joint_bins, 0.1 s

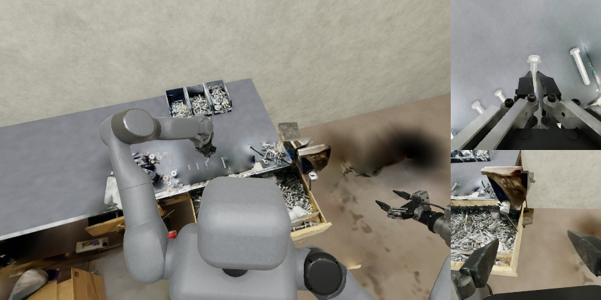R joints -126 39 111 94 40 -23 -75, 304 -565 233, 69 41 -59, 51 -86 0, 88. L joints -56 -72 117 -88 -161 30 -24, 538 128 38, 14 -7 -99, -18 -98 4, 7. Camera -120 31 1181, 52 1 -85, 6 -100 2

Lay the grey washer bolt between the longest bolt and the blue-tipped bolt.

128 128 128 128 128 128 128 255 146 145 95 128 127 126 92 0
